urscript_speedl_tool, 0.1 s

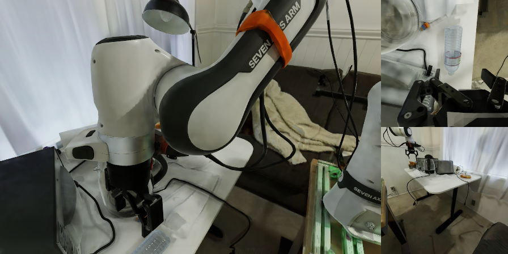R -117 365 233, -8 99 -11, 78 -1 -62, 85. Camera 552, 0 51 86, 100 0 0

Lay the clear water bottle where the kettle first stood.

speedl(in_tool([0.000, 0.000, 0.000, 0.00, 0.00, 0.00]), a=5)
rq_move(12)
